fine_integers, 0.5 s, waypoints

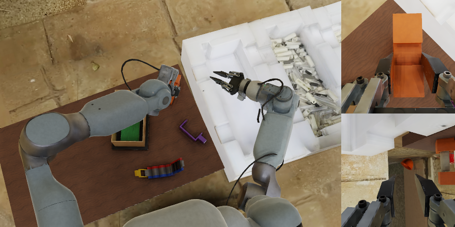R 563 -326 253, 71 59 -38, -64 77 0, 25. L 562 -153 265, 39 -31 -87, -61 -79 1, 34. Camera 98 -5 1447, 29 -9 -95, -29 -96 0
56336,-32611,25348,-6803,18669,4509,2526,56203,-15284,26467,27261,-9329,7174,3391

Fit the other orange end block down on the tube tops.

56341,-32603,25326,-6805,18653,4517,2430,56625,-15108,25935,27275,-9304,7224,0
